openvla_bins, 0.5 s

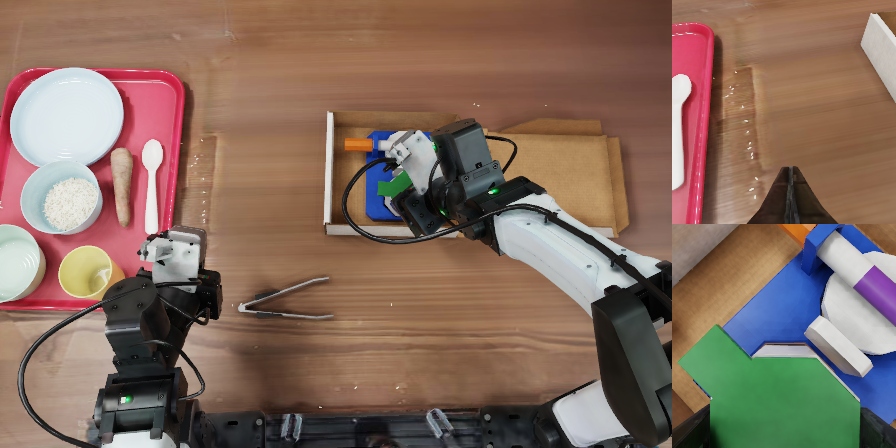R 115 -47 893, -35 -11 93, 74 -64 20, 63. L -183 34 805, 16 -67 72, 98 17 -6, 0. Camera 905, -1 -29 -96

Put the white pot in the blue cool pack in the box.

126 125 134 109 144 126 139 128 128 128 128 128 128 0
